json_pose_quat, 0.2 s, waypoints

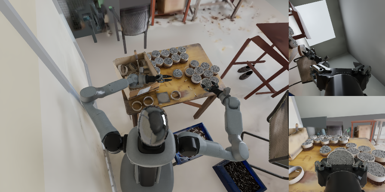R 567 -491 136, 85 38 -36, 39 -92 -5, 88. L 470 -162 333, -7 -98 20, -34 21 91, 101. Camera -187 43 1271, 48 -1 -88, 0 -100 1
{"right": {"position": [0.567, -0.491, 0.136], "rotation": [0.133, -0.811, -0.150, -0.550], "gripper": 0.088}, "left": {"position": [0.470, -0.162, 0.333], "rotation": [0.766, 0.618, -0.139, 0.112], "gripper": 0.101}}

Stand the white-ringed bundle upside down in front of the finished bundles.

{"right": {"position": [0.581, -0.513, 0.099], "rotation": [0.095, -0.857, -0.158, -0.482], "gripper": 0.047}}
